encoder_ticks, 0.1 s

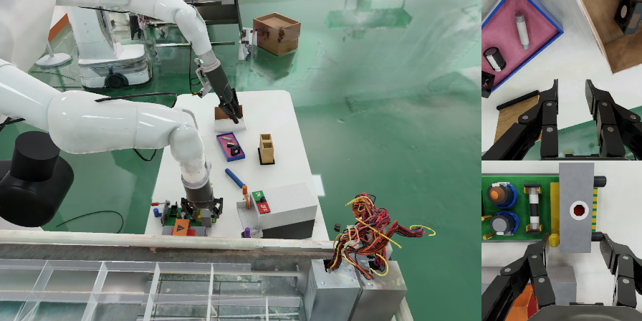R joints 98 -78 -85 32 -89 -67 16, 463 -84 37, 2 26 -97, 100 3 3, 54. L joints -95 44 79 -63 103 52 97, 526 399 91, 39 -3 -92, 31 94 10, 29. Camera 623 -801 876, -5 77 -64, 100 6 -1
3162,1162,1080,2417,1033,1284,2232,54,972,2545,2952,1329,3223,2636,3154,29

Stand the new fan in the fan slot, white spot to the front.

3162,1162,1080,2417,1033,1284,2232,42,971,2578,2980,1223,3366,2658,2879,29
